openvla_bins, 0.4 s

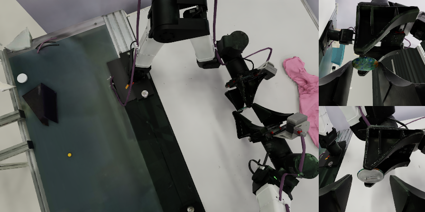R 261 14 649, -40 -89 19, 89 -33 32, 65. L 257 -2 656, 37 91 -20, 23 -30 -92, 43. Camera 814, 0 -21 -98

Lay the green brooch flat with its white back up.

129 126 126 128 128 128 186 128 128 128 128 128 128 95
